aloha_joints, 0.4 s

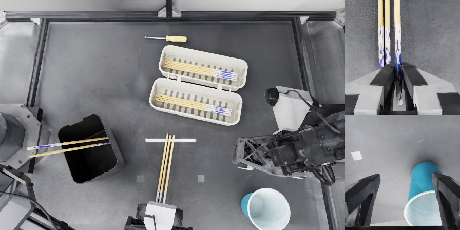R joints 16 -12 31 -1 71 116, -72 -198 162, 0 1 -100, -17 -99 -1, 56. L joints -35 43 -17 29 80 -125, -186 18 30, 51 -9 -86, -16 -99 1, 2. Camera -123 -4 691, 28 0 -96, 0 -100 0
[-0.612, 0.756, -0.302, 0.504, 1.388, -2.174, 0.04, 0.271, -0.218, 0.546, -0.022, 1.233, 2.025, 0.98]

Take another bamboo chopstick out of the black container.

[-0.613, 0.763, -0.297, 0.506, 1.388, -2.177, 0.30, 0.271, -0.218, 0.546, -0.022, 1.233, 2.025, 1.00]
